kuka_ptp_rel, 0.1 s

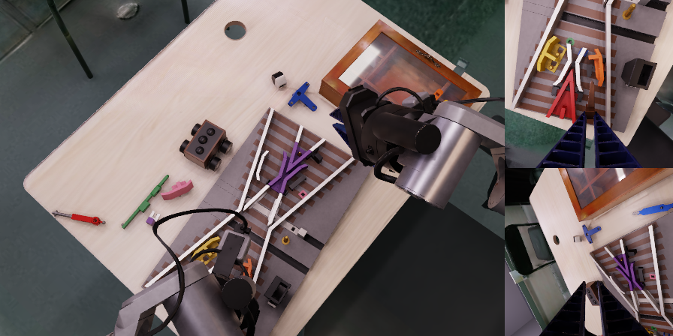R joints -7 -71 6 -120 -47 59 42, 435 -365 193, 61 -5 -79, -78 8 -61, 18. L joints -59 18 -63 -105 45 93 49, 273 -64 99, 14 -17 -98, -74 -67 1, 11. Camera 169 -56 1024, 29 -16 -94, -48 -88 0

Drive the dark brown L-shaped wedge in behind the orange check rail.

R: PTP_REL {A1 0.21, A2 -0.02, A3 -0.02, A4 0.03, A5 0.15, A6 0.01, A7 0.02}
L: PTP_REL {A1 0.14, A2 -0.09, A3 -0.93, A4 0.44, A5 -0.33, A6 -0.82, A7 -0.42}
L: GRIP(0.0)
